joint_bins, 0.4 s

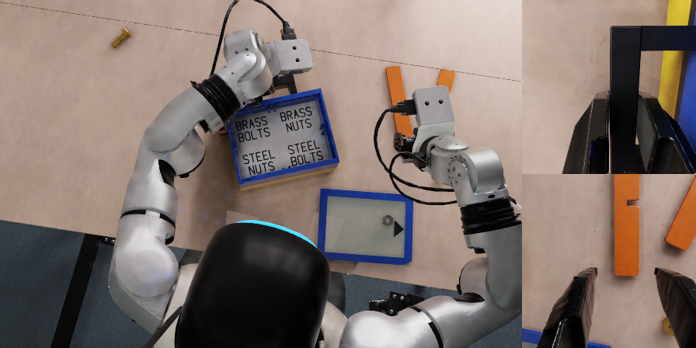R joints -64 -60 45 8 88 66 -13, 340 -159 57, 41 20 -89, 42 -91 -1, 44. L joints -76 26 -53 42 0 59 -65, 360 93 31, 9 -20 -98, -86 -50 2, 16. Camera 56 7 920, 17 6 -98, 30 -95 0

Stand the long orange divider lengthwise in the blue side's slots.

131 137 139 142 105 112 150 138 128 128 128 128 128 128 128 0
